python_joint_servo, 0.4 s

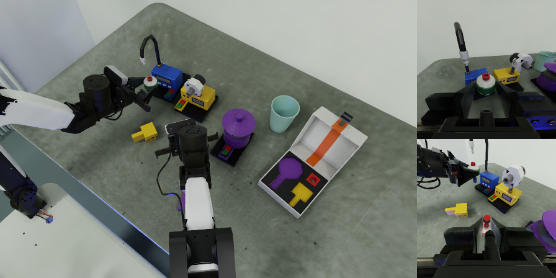R joints 42 111 69 11 -11 -8, 388 76 96, 49 68 -54, 81 -59 0, 14. L joints -7 94 36 45 -1 1, 454 249 124, 95 -10 -28, -11 -99 -1, 44. Camera 80 -241 821, 40 29 -87, 59 -81 0
right.servo_j([0.732, 1.941, 1.196, 0.188, -0.184, -0.133])
right.gripper.move(0.014)
left.servo_j([-0.124, 1.647, 0.628, 0.777, -0.012, 0.012])
left.gripper.move(0.044)

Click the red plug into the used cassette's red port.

right.servo_j([0.734, 1.965, 1.204, 0.217, -0.153, -0.113])
right.gripper.move(0.000)
left.servo_j([-0.033, 1.702, 0.701, 0.766, -0.004, 0.005])
left.gripper.move(0.031)
